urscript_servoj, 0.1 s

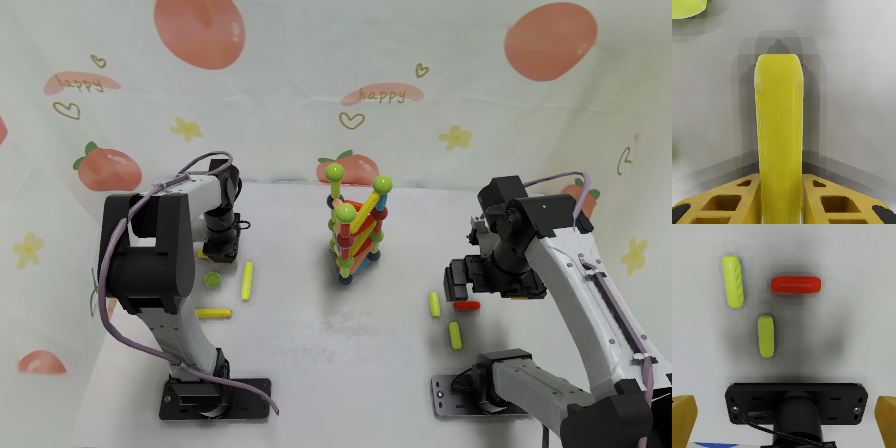R joints 6 62 57 -85 0 6, 143 -235 152, -1 0 -100, 1 -100 0, 93. L joints -1 105 62 -48 -9 -91, 307 274 15, -1 16 -99, 100 0 -1, 17. Camera -124 20 829, 52 0 -85, -1 -100 -1
servoj([0.1111, 1.0820, 0.9878, -1.4900, 0.0078, 0.1109]) # right
rq_move(3) # right
servoj([-0.0132, 1.8405, 1.0818, -0.8296, -0.1585, -1.5870]) # left
rq_move(210) # left

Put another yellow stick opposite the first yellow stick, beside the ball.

rq_move(2) # right
rq_move(152) # left
